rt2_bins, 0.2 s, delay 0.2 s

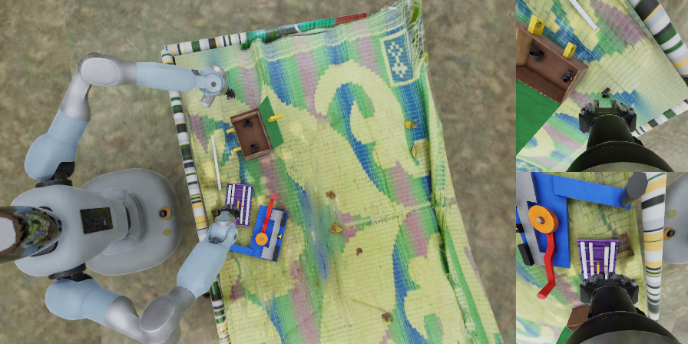R 515 -48 42, 10 32 -94, -95 30 0, 10. L 622 441 80, 21 16 -97, -67 74 -2, 35. Camera 634 -57 1429, 2 9 -100, 97 -22 0

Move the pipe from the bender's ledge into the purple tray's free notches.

0 128 128 125 128 128 128 255 128 128 118 128 128 129 170
